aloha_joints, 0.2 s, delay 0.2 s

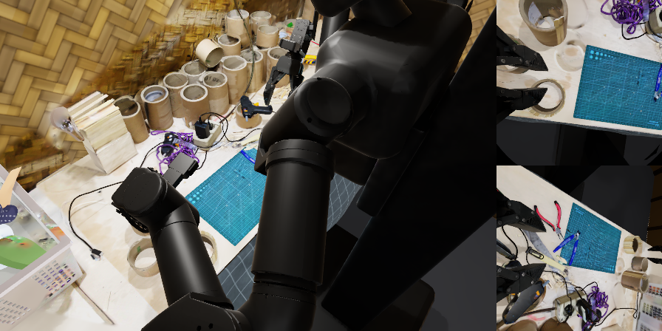R joints -1 -52 16 -121 0 18 78, 313 -138 125, -14 64 -76, 97 23 2, 58. L joints 59 57 37 -140 -12 30 -72, 216 355 111, 4 -25 -97, -99 -15 0, 33. Camera -167 540 865, 41 -47 -79, -75 -66 0
[1.034, 0.999, 0.651, -2.442, -0.205, 0.523, -1.260, 0.31, -0.019, -0.908, 0.285, -2.109, -0.004, 0.311, 1.368, 0.54]

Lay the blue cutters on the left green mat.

[1.034, 0.999, 0.651, -2.443, -0.205, 0.523, -1.260, 0.31, -0.374, -0.718, 0.643, -1.879, 0.165, 0.031, 1.608, 0.53]
